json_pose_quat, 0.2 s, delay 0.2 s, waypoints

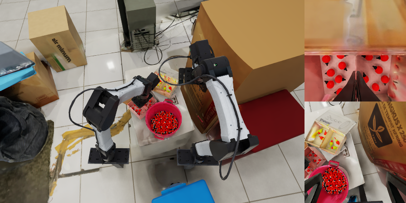R 276 -178 304, 48 -1 -88, -2 -100 0, 98. L 292 73 49, 18 16 -97, 72 -70 2, 2. Camera -165 -15 914, 47 2 -88, 2 -100 -2
{"right": {"position": [0.276, -0.178, 0.304], "rotation": [0.004, 0.969, -0.008, 0.246], "gripper": 0.098}, "left": {"position": [0.292, 0.073, 0.049], "rotation": [0.039, -0.914, -0.387, -0.115], "gripper": 0.002}}

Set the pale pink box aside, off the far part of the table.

{"left": {"position": [0.287, 0.079, 0.045], "rotation": [0.051, -0.911, -0.393, -0.118], "gripper": 0.000}}
